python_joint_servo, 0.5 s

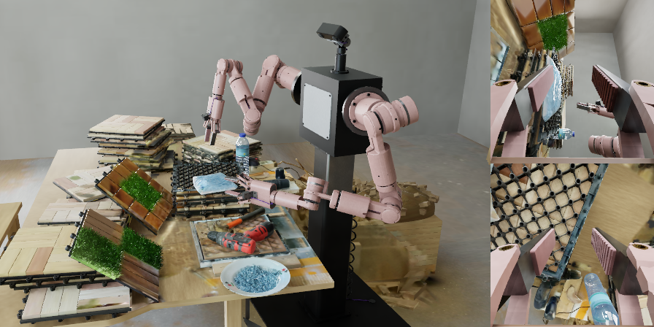R joints -44 119 143 -141 -54 131 -79, 355 -373 237, 20 1 -98, 17 -98 3, 45. L joints -72 -105 118 -116 -48 24 -31, 412 53 202, 58 -81 -2, 2 -1 100, 47. Camera 944 1675 908, -32 -88 -34, -94 35 0
right.servo_j([-0.773, 2.074, 2.503, -2.467, -0.941, 2.290, -1.378])
right.gripper.move(0.045)
left.servo_j([-1.256, -1.832, 2.067, -2.030, -0.835, 0.416, -0.535])
left.gripper.move(0.047)

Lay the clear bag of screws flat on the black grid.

finish()
